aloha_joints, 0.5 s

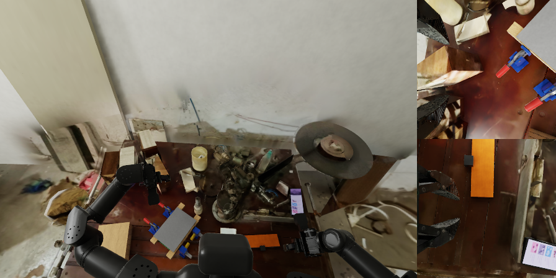R joints -73 -102 85 -133 -124 53 -41, 261 -366 74, 20 3 -98, 14 -99 -1, 39. L joints -73 68 -62 -99 -31 -45 -78, 511 351 188, 39 10 -92, -28 96 -2, 94. Camera -92 34 1226, 68 4 -74, 7 -100 1
[-1.281, 1.195, -1.082, -1.721, -0.545, -0.791, -1.363, 1.00, -1.267, -1.784, 1.487, -2.321, -2.173, 0.929, -0.708, 0.42]

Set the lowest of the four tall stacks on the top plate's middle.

[-1.306, 1.059, -1.107, -1.547, -0.644, -0.696, -1.377, 1.00, -1.267, -1.784, 1.487, -2.321, -2.173, 0.929, -0.708, 0.42]
